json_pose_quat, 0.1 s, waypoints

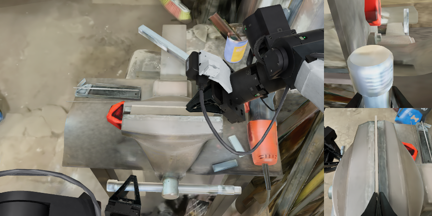R 337 -5 215, -11 76 -64, 99 14 -2, 2. L 222 103 45, 99 0 -13, 13 -4 99, 27. Camera 3 -2 716, 54 9 -84, 17 -98 0
{"right": {"position": [0.337, -0.005, 0.215], "rotation": [0.323, -0.598, -0.681, -0.273], "gripper": 0.002}, "left": {"position": [0.222, 0.103, 0.045], "rotation": [0.457, 0.541, 0.523, 0.475], "gripper": 0.027}}

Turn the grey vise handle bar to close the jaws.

{"right": {"position": [0.337, -0.005, 0.214], "rotation": [0.321, -0.598, -0.682, -0.273], "gripper": 0.000}, "left": {"position": [0.223, 0.105, 0.049], "rotation": [0.455, 0.527, 0.527, 0.488], "gripper": 0.000}}
